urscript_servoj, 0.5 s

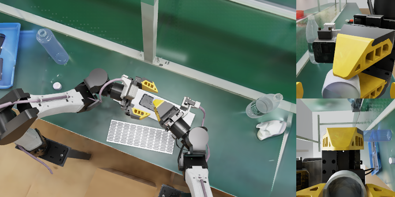R joints 20 71 22 48 -42 90, 276 -78 223, 46 89 -1, -2 0 -100, 32. L joints -36 98 46 52 52 -1, 276 -56 228, 4 -100 0, -100 -4 1, 76. Camera 74 -122 1031, 25 9 -96, 35 -94 0
servoj([0.3524, 1.2409, 0.3807, 0.8324, -0.7407, 1.5664]) # right
rq_move(169) # right
servoj([-0.6222, 1.7145, 0.8056, 0.9062, 0.9132, -0.0205]) # left
rq_move(49) # left

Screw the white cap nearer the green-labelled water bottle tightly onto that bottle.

rq_move(255) # right
servoj([-0.6447, 1.7323, 0.8238, 0.8955, 0.8637, -0.0134]) # left
rq_move(52) # left
